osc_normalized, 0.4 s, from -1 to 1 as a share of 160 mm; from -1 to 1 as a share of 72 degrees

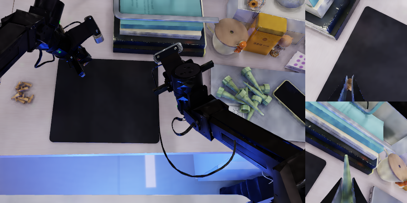R 421 -156 113, 87 0 -50, 28 -83 49, 14. L 442 93 83, 19 -55 -82, -89 -44 9, 7. Camera 1 4 849, 38 -11 -92, -1 -99 11

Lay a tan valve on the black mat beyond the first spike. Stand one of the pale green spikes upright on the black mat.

[-0.009, 0.304, -0.035, 0.170, -0.138, -0.042, 1.00, 0.117, -0.239, -0.015, -0.058, -0.057, -0.095, 1.00]
